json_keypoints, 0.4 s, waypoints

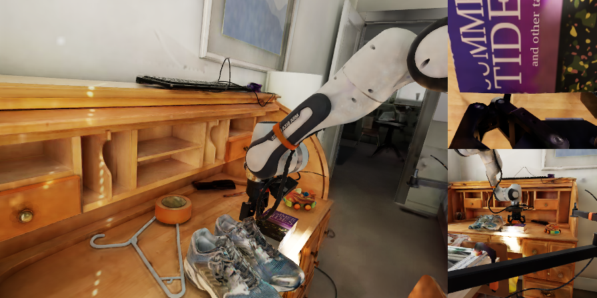R 648 -236 10, 0 0 -100, 3 100 0, 83. Camera 362 466 456, 50 -83 -26, -84 -54 10
{"arm": {"points": [648.1, -236.8, 130.5, 646.9, -287.8, 10.3, 649.6, -185.2, 10.6]}}

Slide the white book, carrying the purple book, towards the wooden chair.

{"arm": {"points": [630.5, -237.9, 130.5, 629.7, -290.1, 10.7, 631.3, -186.7, 10.3]}}
